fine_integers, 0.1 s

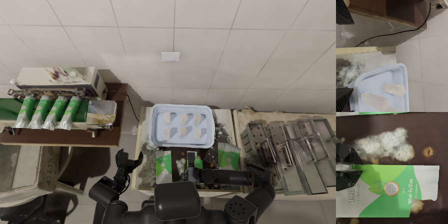R 256 -117 33, 14 -1 -99, -5 -100 1, 9. L 375 235 233, 81 -11 -57, -15 -99 -3, 103. Camera 63 18 1340, 46 0 -89, -1 -100 0
25594,-11670,3315,31224,-843,2206,871,37530,23480,23275,27384,-2372,14338,10300

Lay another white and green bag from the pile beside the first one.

25780,-5434,2884,31268,-62,2204,0,37530,23480,23275,27384,-2372,14338,10300
